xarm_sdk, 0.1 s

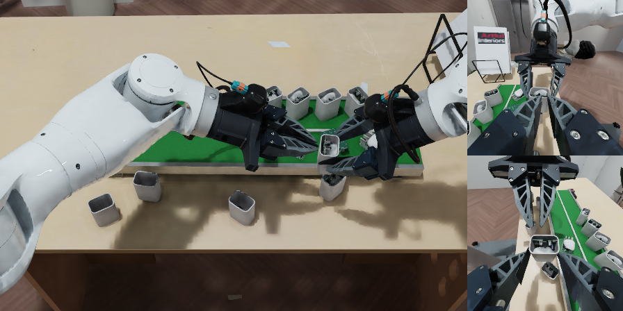R 510 -124 143, 8 72 -69, 99 -11 0, 42. L 502 -81 178, -4 -93 -38, -100 4 2, 8. Camera 3 -3 869, 57 4 -82, 4 -100 -2
right.set_servo_cartesian([510.3, -123.9, 143.1, 179.9, -46.2, 83.7])
right.set_gripper_position(445)
left.set_servo_cartesian([502.2, -80.7, 178.0, 176.4, -67.9, -88.7])
left.set_gripper_position(86)

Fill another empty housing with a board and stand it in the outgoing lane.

right.set_servo_cartesian([535.7, -146.9, 141.0, 180.5, -45.6, 76.3])
right.set_gripper_position(0)
left.set_servo_cartesian([505.8, -79.9, 177.3, 176.8, -66.4, -84.1])
left.set_gripper_position(458)
